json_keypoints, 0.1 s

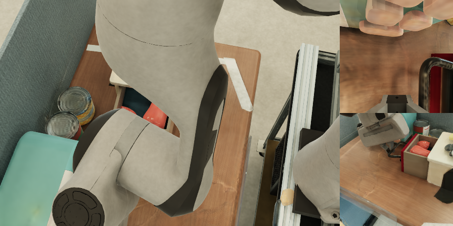R 370 99 26, -3 -45 -89, 3 -89 45, 0. Camera 241 316 796, 10 -43 -89, -97 -22 0
{"arm": {"points": [373.3, 152.7, 132.7, 369.7, 107.6, 21.1, 370.4, 89.8, 30.1]}}

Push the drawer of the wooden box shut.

{"arm": {"points": [367.3, 102.8, 140.2, 368.9, 54.9, 29.7, 369.7, 37.3, 39.2]}}
